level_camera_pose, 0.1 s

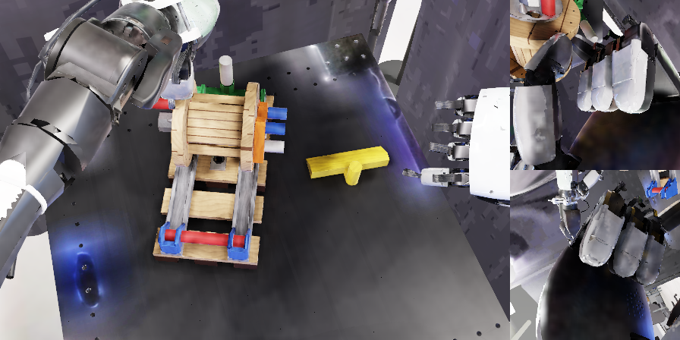R 206 537 288, -24 97 -7, 96 23 -15, 24, tips 33 95 71, 33 45 76, 25 75 6, 39 75 -6, 52 74 -22. L -86 556 431, 20 98 0, 9 -2 100, 0, tips 23 -80 64, 23 -53 66, 23 -72 9, 39 -70 -3, 56 -67 -12. Camera 698, 0 87 49, 100 0 0
R551634322476597493596523485024t500500500i500500500m500500500r500500500l500500500 L479639358520598500509498600000t500500500i500500500m500500500r500500500l500500500

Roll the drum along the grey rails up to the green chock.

R551634322476597493596523485030 L480640361521598498509500600000
